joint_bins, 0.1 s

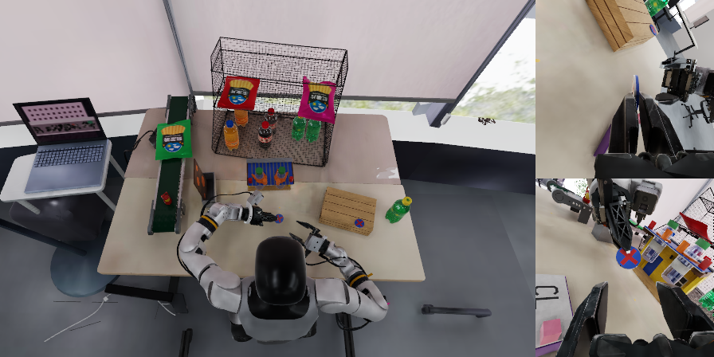R joints 3 -52 21 -13 11 -28 19, 252 -77 108, 59 80 -11, 72 -47 50, 45. L joints -59 51 -50 12 -94 49 -31, 292 -3 113, 5 -92 -39, -61 -33 72, 3. Camera -146 44 1126, 51 -2 -86, -1 -100 2

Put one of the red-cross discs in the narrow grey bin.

132 126 126 127 129 127 127 142 129 133 130 126 124 129 134 0
